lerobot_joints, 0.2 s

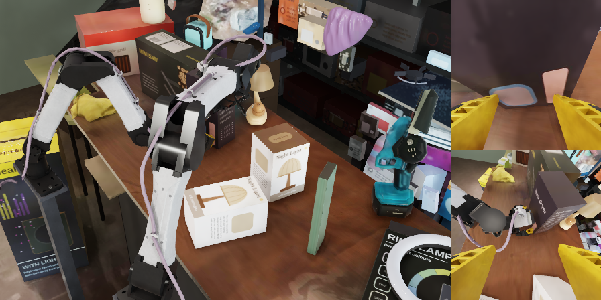R joints 26 118 116 -51 -36 -51, 419 6 241, 17 74 -65, 98 -8 16, 93. L joints -33 124 56 41 -45 -3, 473 149 55, 91 26 -32, 17 -95 -28, 81. Camera -256 -856 884, 52 62 -59, 77 -64 0
{"right_j1.pos": 26.0, "right_j2.pos": 118.3, "right_j3.pos": 115.5, "right_j4.pos": -51.4, "right_j5.pos": -35.6, "right_j6.pos": -50.9, "right_grip.pos": 99, "left_j1.pos": -32.6, "left_j2.pos": 124.2, "left_j3.pos": 55.9, "left_j4.pos": 40.6, "left_j5.pos": -44.6, "left_j6.pos": -3.4, "left_grip.pos": 87}

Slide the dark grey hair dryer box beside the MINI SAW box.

{"right_j1.pos": 26.0, "right_j2.pos": 118.3, "right_j3.pos": 115.5, "right_j4.pos": -51.4, "right_j5.pos": -35.6, "right_j6.pos": -50.9, "right_grip.pos": 100, "left_j1.pos": -29.3, "left_j2.pos": 125.1, "left_j3.pos": 56.7, "left_j4.pos": 44.1, "left_j5.pos": -35.4, "left_j6.pos": 1.9, "left_grip.pos": 86}
